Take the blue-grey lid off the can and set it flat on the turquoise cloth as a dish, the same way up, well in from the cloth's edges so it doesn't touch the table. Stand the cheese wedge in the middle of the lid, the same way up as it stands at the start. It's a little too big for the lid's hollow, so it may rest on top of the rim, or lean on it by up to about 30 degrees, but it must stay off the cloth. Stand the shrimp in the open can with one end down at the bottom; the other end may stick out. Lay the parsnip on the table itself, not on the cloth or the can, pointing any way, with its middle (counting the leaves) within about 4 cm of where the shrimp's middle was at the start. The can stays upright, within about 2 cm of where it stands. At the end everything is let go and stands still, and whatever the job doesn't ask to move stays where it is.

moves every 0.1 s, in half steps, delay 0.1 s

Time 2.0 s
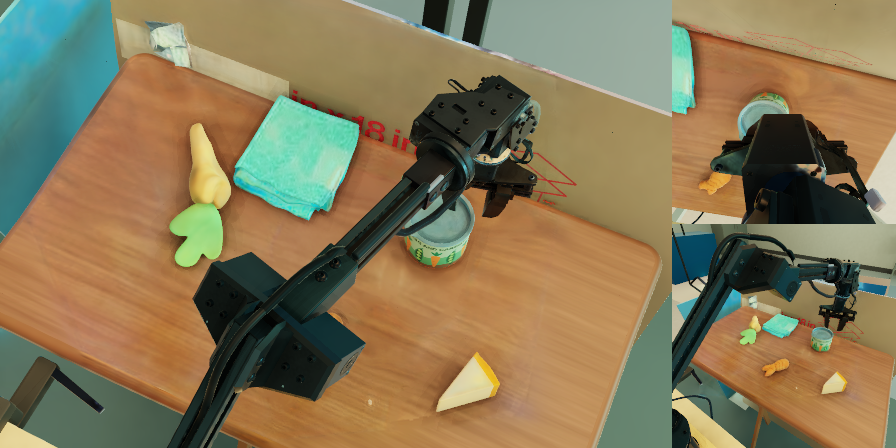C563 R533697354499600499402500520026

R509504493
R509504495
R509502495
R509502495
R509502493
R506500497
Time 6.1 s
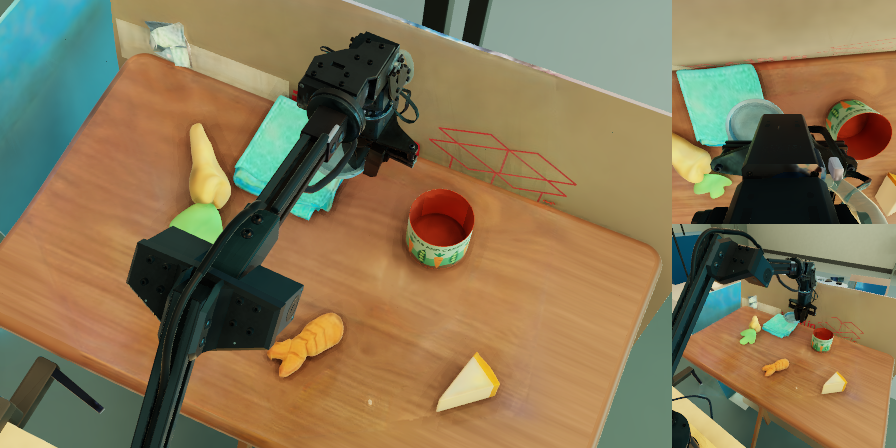C563 R505700370499600497415501552007

R453532525502508498493
R477530510
R494524501498500500493
R500510500
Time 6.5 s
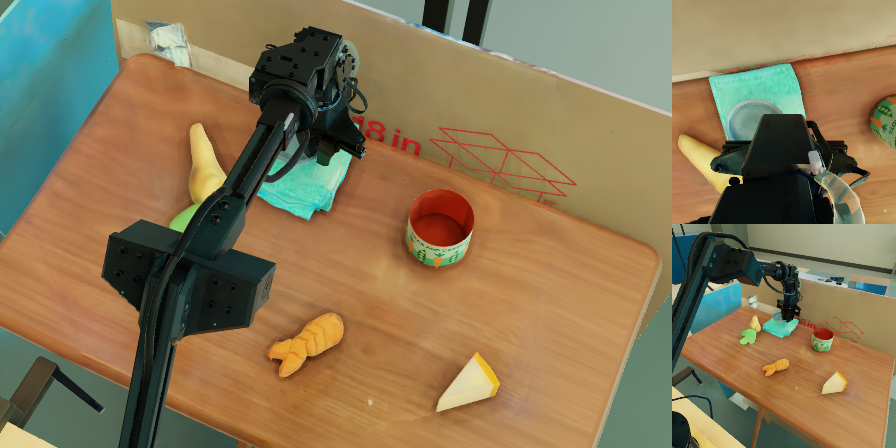C563 R498705373499600498416501555007

hold
R504498502
R504498502
R502496502
R502496502
hold
R504506500
R506512501
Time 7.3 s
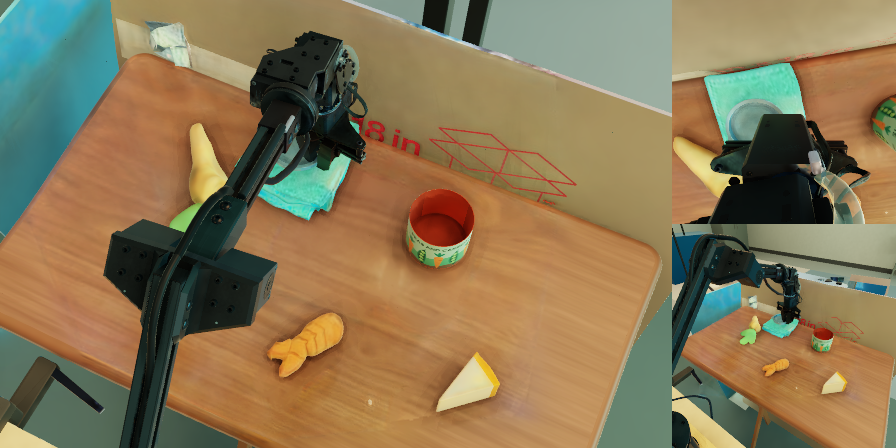C563 R498706373500600498416501555007

R506516499
R504518496
R504514496500500502514
R504508498500500500508
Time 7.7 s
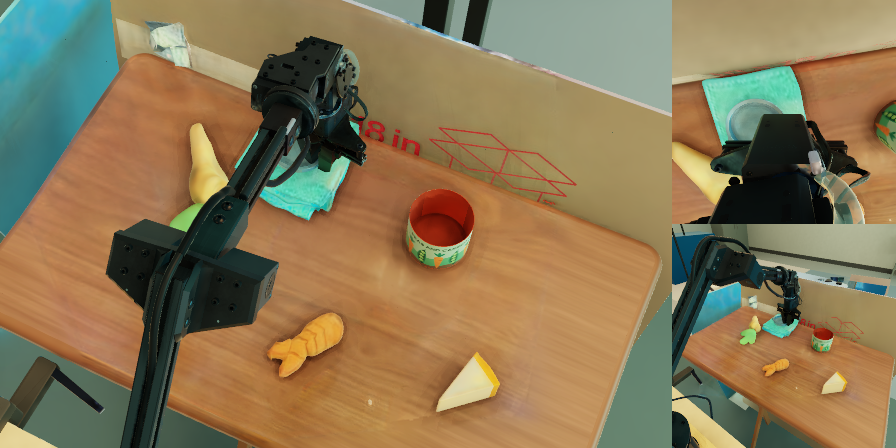C563 R499709373500600499416501555010

R504504496500500500505
R504504496
R502502498
R502500498
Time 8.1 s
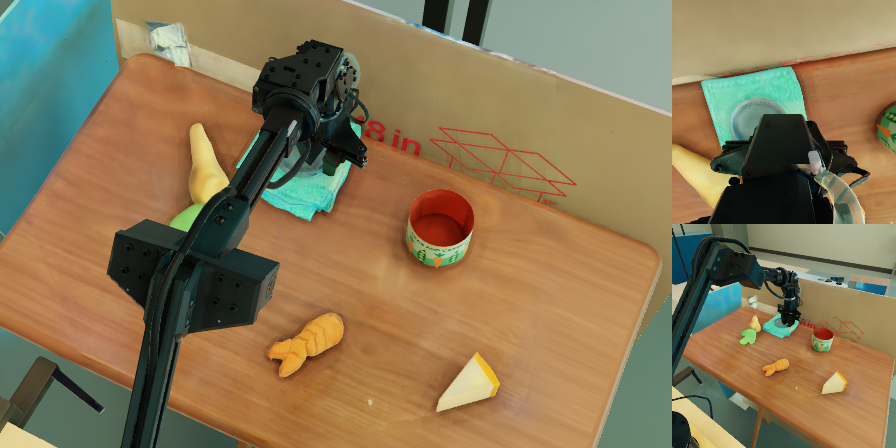C563 R499709373500600499417501555016

R502502498
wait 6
R500488502
R500476504
R500466504502500498500
R499452508504500496500
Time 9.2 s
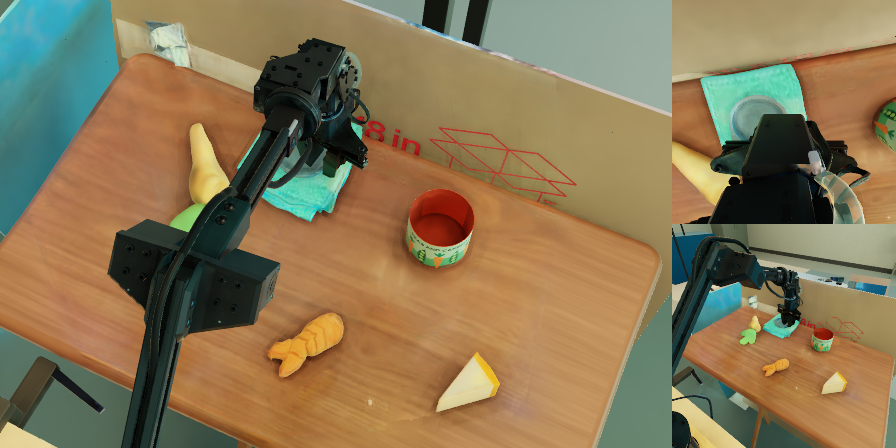C563 R499708373499600496417502555016

R512446485504504498535
R525438466506508497535
R547438430504514496522
R566446404504518498500
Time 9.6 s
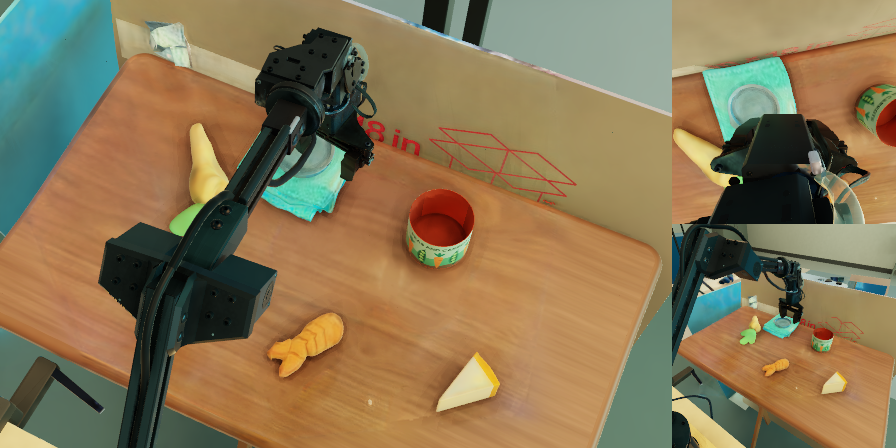C563 R503700366500600497420502560050

R575448391504522498500
R573448391504522498500
R571448393504520498500
R569450394504520498500
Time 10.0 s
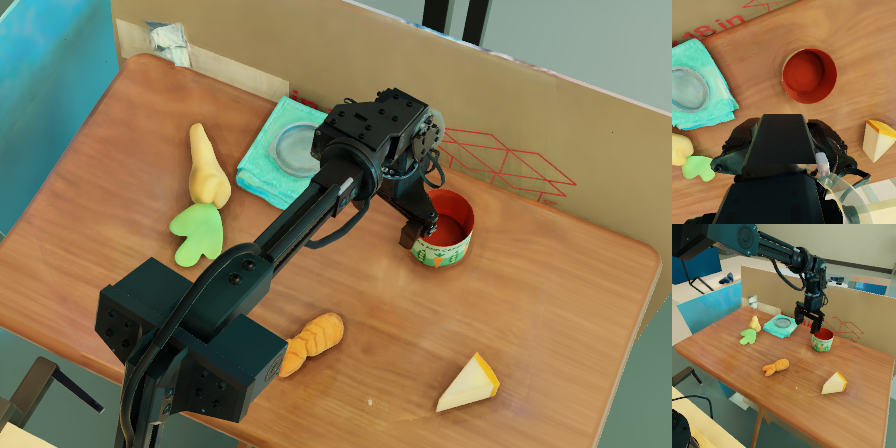C563 R518692344499600497429502570050

R569452394504522498500
R567456392502522498500
R560474401502520498500
R551492415502518498500
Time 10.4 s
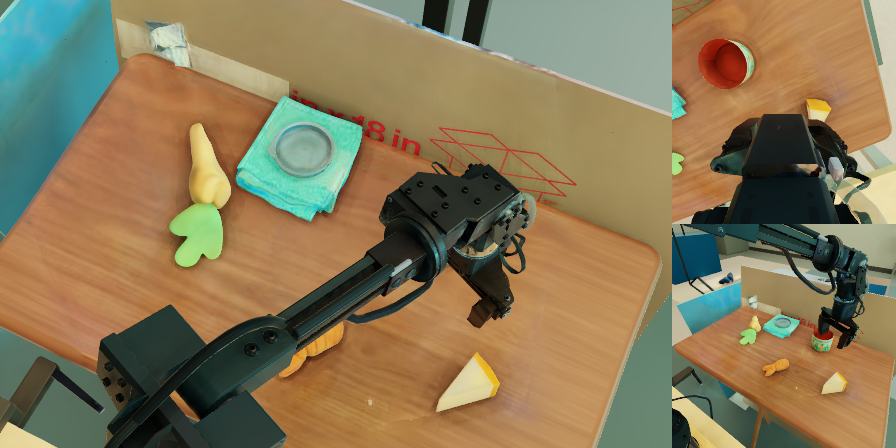C563 R532686321499600497441502580050

R534524443502512500500
R521548466502508498500
R507560487
R496568498
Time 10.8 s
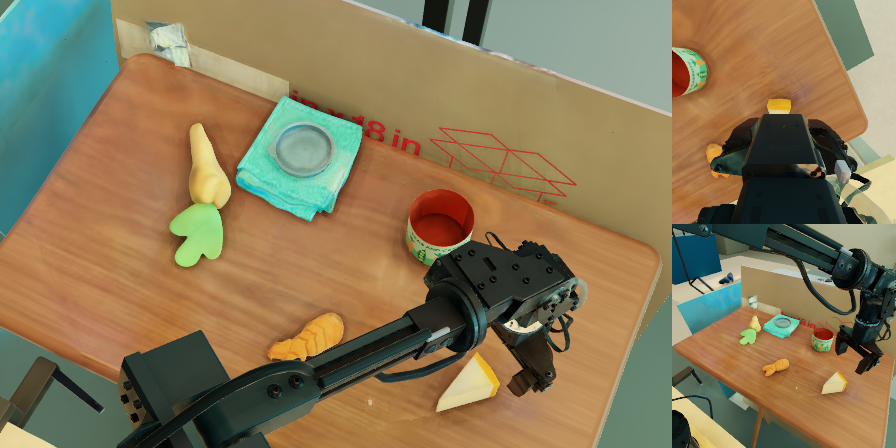C563 R537693314501600498445502584050

R494552503
R493532505
R497514506
R497504506
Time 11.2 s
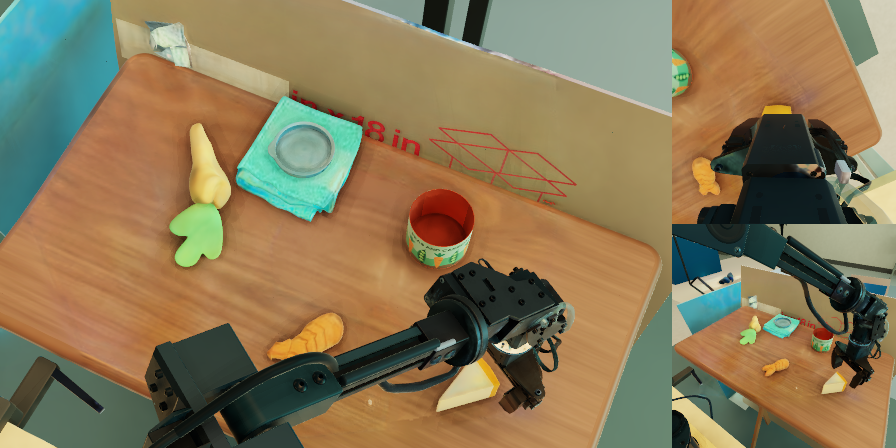C563 R537701314500600498445502584050

R498500504
R497502506
R497500506
R497500506
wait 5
R496508504502498502500
R493518509
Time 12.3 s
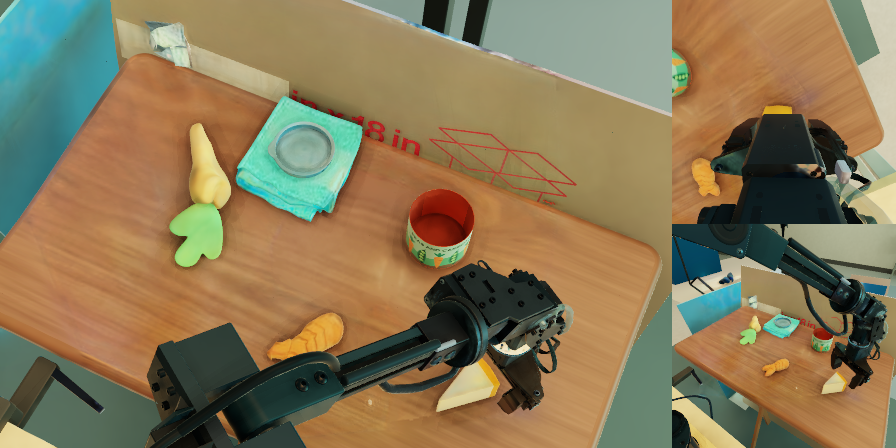C563 R536701314500600499445501584050

R496530502
R498538496
R498532496
R498524498
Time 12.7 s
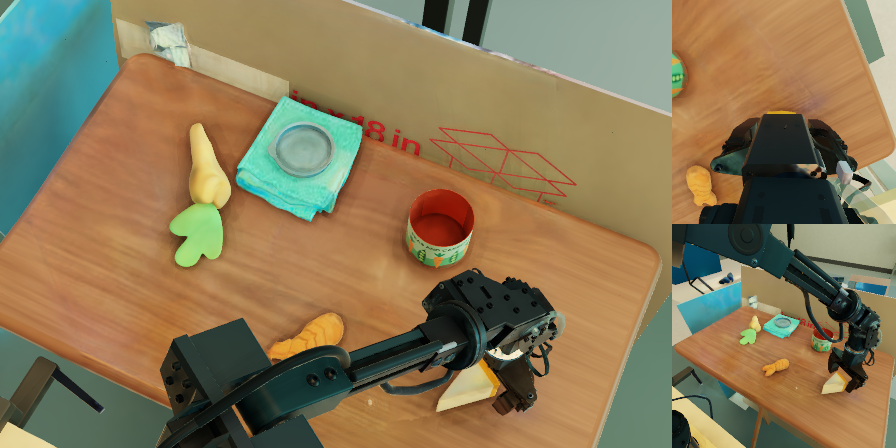C563 R536708315500600499444500583050

R498514502
R496512504
R498508502498500500460
R496504502498500500460
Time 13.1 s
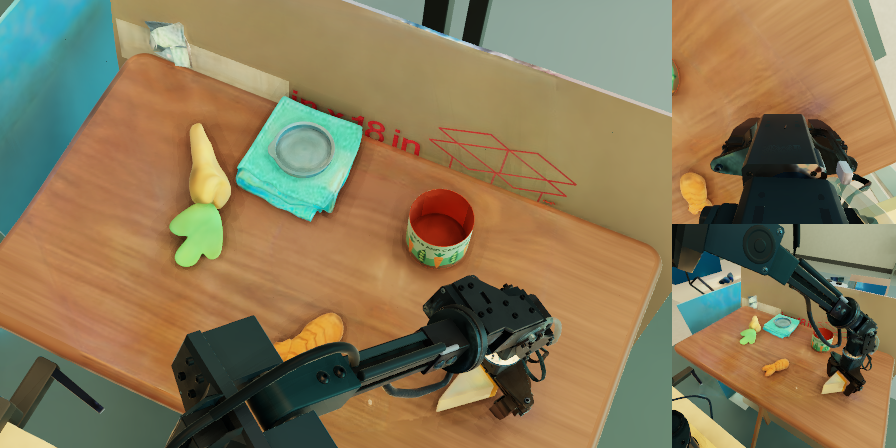C563 R536710315499600499444501583036

R496502502500500500464
R498502500500500500466
R498502502500500500466
R498502502500500500466
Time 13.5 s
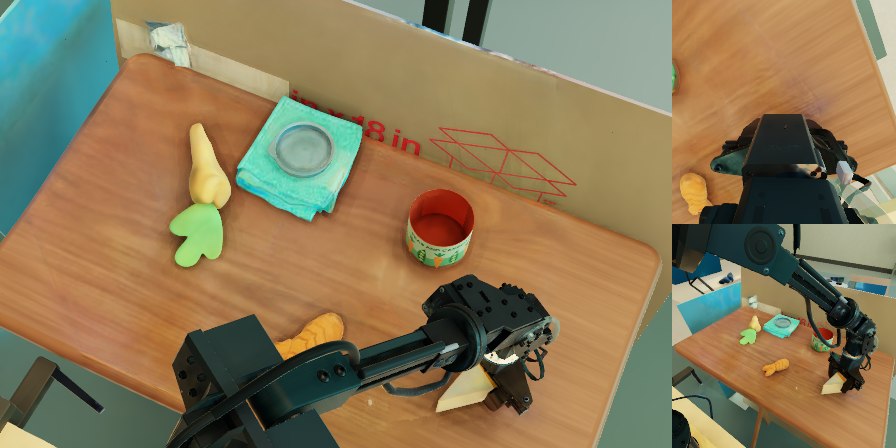C563 R536710315499600499444500583034

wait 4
R506486497
R513472495500498498490
R513436495500502496490
R511404493
R504392517503504492490
R492396537503504492490
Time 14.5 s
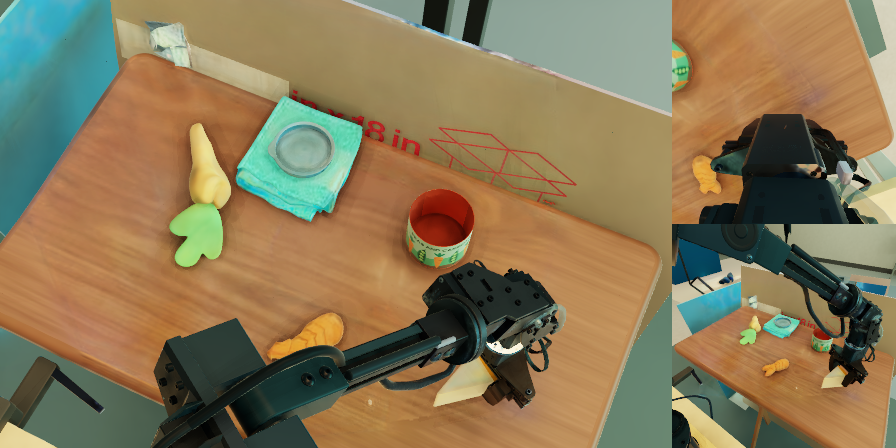C563 R535698315498600498445500583034

R467434571
R447460605503498494490
R434482616
R432492618
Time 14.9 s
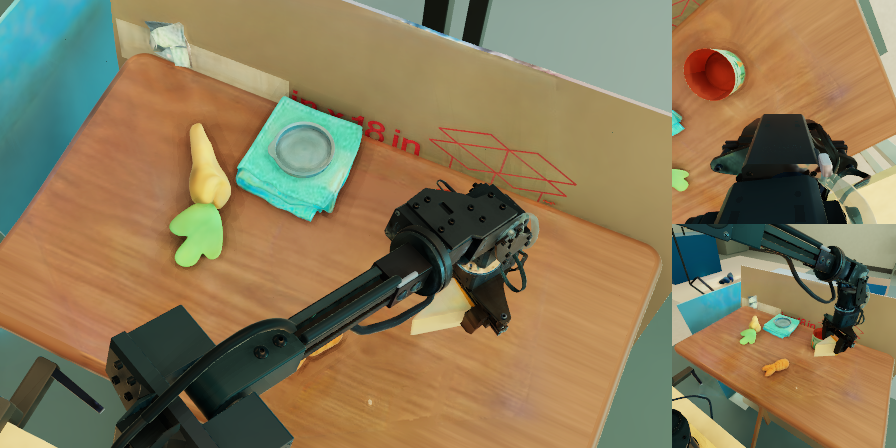C563 R526689333500600500446500584034

R432504616
R434508616
R436506614500498500490
R434508614
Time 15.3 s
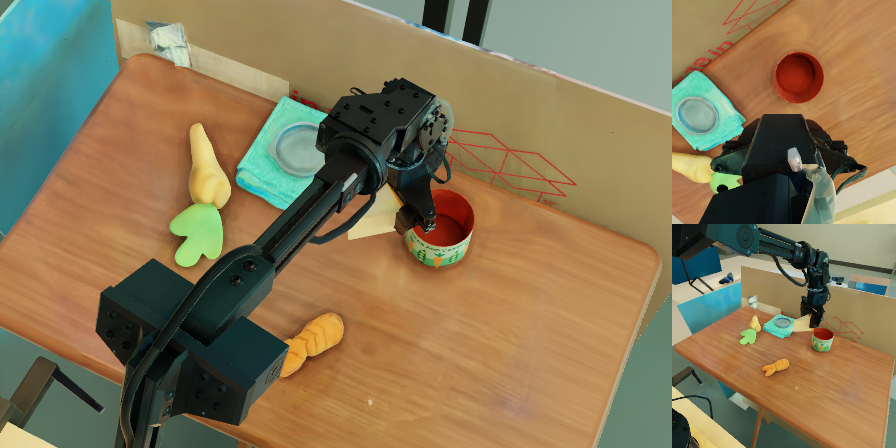C563 R513691356500600499446500584034

R435508608
R439508604
R454522578500500500490
R468536555
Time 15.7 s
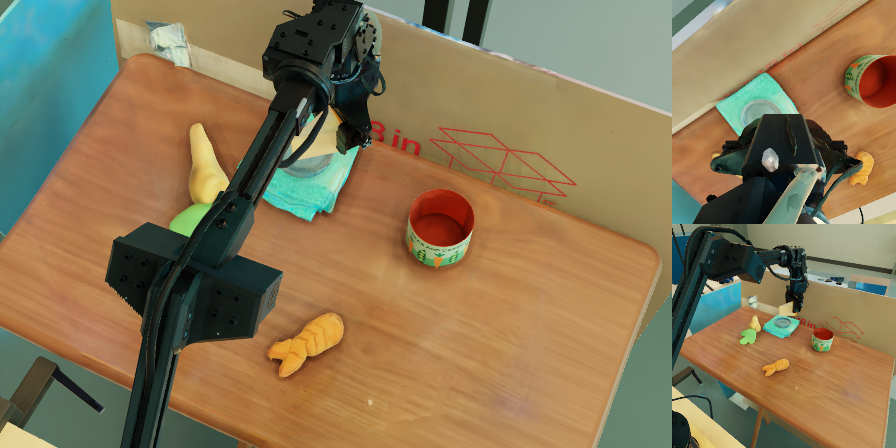C563 R499695377500600500444500583034

R487534525
R501524506500502502490
R508506499
R508492497
